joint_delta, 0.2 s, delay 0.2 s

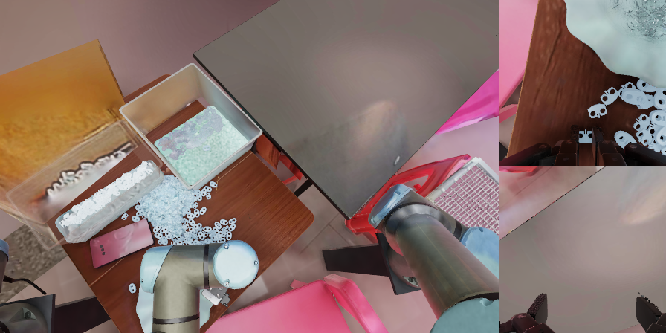R joints 44 -126 110 -96 -71 -40, 375 -570 468, 47 -1 -88, 3 100 0, 88. L joints -7 -66 121 -146 -90 -51, 73 -12 14, 0 0 -100, 71 71 0, 15. Camera 81 3 793, 31 -13 -94, -17 -98 8

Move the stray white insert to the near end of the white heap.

L499495500505500500515
